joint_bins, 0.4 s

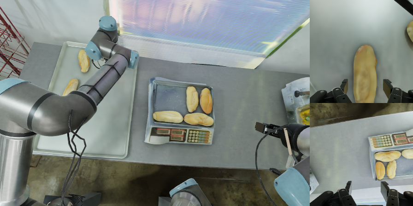R joints 37 -126 112 -95 -71 -42, 359 -419 419, 45 -7 -89, 13 99 -1, 61. L joints 72 -42 64 -112 -90 15, 781 189 50, 0 0 -100, 54 84 0, 72. Camera 165 26 972, 40 -9 -91, 6 -99 13

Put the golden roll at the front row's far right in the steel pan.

128 128 128 128 128 128 177 128 129 129 126 128 128 210
